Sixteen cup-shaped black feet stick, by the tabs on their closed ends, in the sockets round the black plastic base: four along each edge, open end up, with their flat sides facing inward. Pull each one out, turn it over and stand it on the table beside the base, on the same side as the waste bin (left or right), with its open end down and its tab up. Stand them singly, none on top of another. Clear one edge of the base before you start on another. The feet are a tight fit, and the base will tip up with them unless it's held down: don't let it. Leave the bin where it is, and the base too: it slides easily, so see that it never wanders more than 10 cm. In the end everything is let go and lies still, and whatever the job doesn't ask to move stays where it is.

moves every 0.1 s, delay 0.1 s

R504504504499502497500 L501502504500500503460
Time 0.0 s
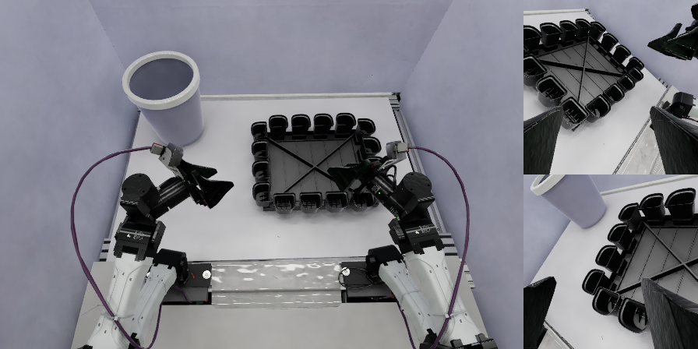C561 R551666350443507582571554545086 L475657337576502565558455433086

R507509507497504494500 L503505508501500506460
R517517519493508486500 L514511519500502513460
R527521529490512479500 L525513526501505518460
R540522543486516471500 L541517534502509524460
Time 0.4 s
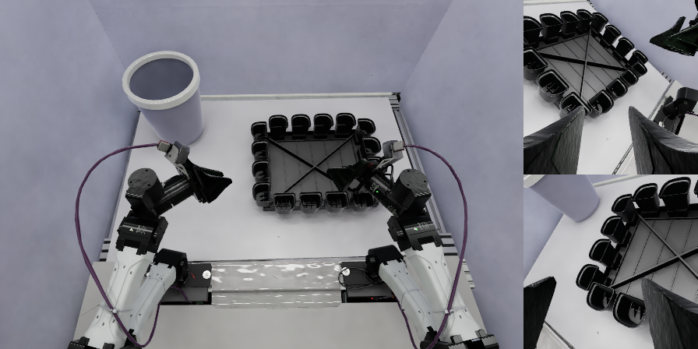C561 R552671353445516582575552540086 L477661339578509562559455433035

R547521551484517467500 L550519540504511526474
R551523556482515465500 L556524541505512528500
R553526557480513464500 L558527542506513527500
R554528557479509466500 L557529540507513526500
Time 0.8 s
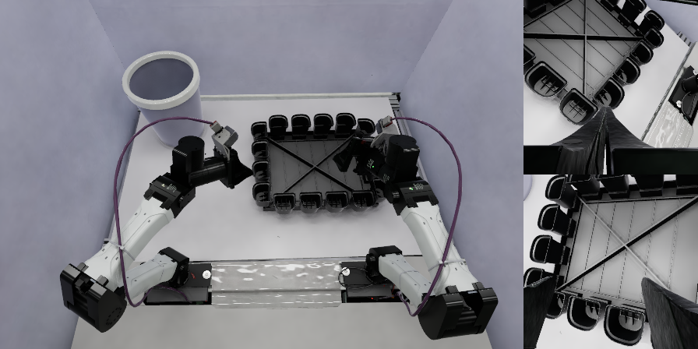C561 R563682370466548581592535518086 L495674350581536547559465427000

R554523558481506469500 L557527539508514525500
R553521562484503474500 L557528538508515524500
R551521565487502478500 L558532536507516524500
R550522567492500484500 L556536533506516523500
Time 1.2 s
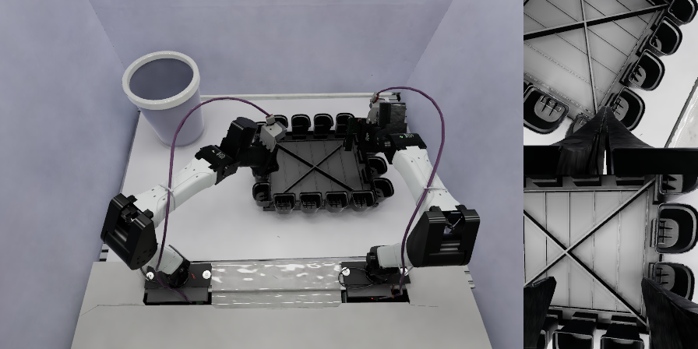C561 R575692387485570570599514507086 L512686360575555535555477419000

R549521568497499489500 L555539530505516522500
R547521564500499493500 L552541527505516521500
R544519562502499495500 L550542525504516521500
R532510553504498497500 L547543523505515518500
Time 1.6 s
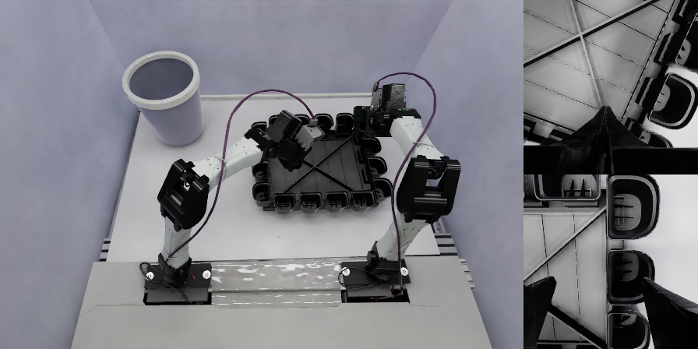C561 R592706409496580560600503503086 L533704372564573523543490410000

R522503545506497498500 L545542521505515515500
R511493531507497498500 L532539514504511510500
R506487522508497498500 L523533510504508507500
R503484516507497499500 L509520503503505504500
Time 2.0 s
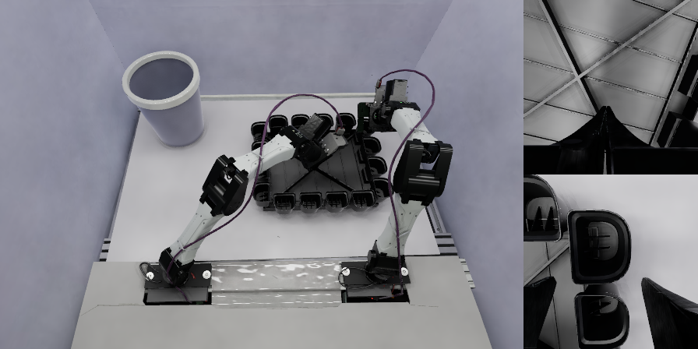C561 R598713419497581558600502502086 L548719379557580517533497406000

R503483514507498499500 L506506503503503501500
R503484513506498499500 L505494503503502499500
R503485512506498499500 L506490503503502498500
R503485512506498499500 L506490503503502498500
